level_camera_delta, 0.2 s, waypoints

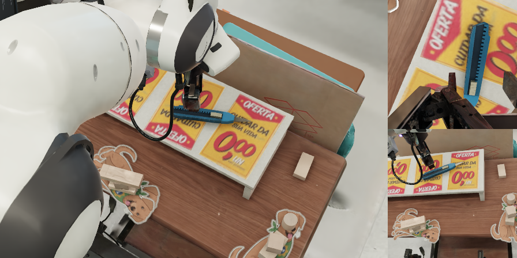R 1 793 549, 2 100 0, 6 0 100, 55. Camera 962, 0 86 51, 100 0 0

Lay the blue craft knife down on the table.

R500509509501506502501
